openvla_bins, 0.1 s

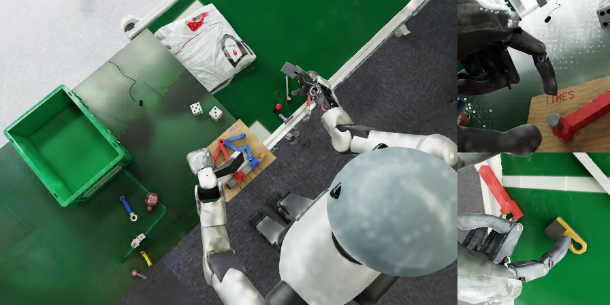R 302 -296 1339, -37 30 88, 43 -78 45, 81, tips 98 81 102, 39 178 133, 15 103 70, -4 109 76, -20 105 68. L -65 36 1173, 0 18 98, 39 90 -17, 31, tips 95 -105 96, 41 -145 134, 15 -101 70, -3 -112 70, -17 -107 70. Camera 1236, -1 -18 -98

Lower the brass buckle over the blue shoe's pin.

130 132 127 128 128 128 243 128 128 128 128 128 128 128 128 128 128 128 128 128 128 128 128 128 128 128 128 128 105 128 128 128 128 128 128 128 128 128 128 128 128 128 128 128
